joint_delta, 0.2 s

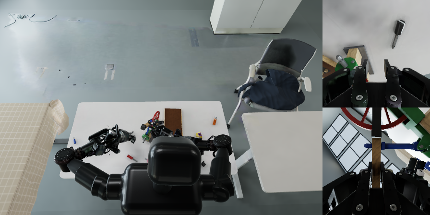R joints 62 -14 -9 83 32 3 28, 421 78 196, 58 80 -18, -66 32 -68, 17. L joints -47 51 -26 -109 -94 44 -26, 375 199 118, 43 -28 -86, 55 84 0, 34. Camera -134 13 1267, 54 -1 -84, 1 -100 2

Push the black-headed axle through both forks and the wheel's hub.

R500500500500500500500483 L237463820681456507656501
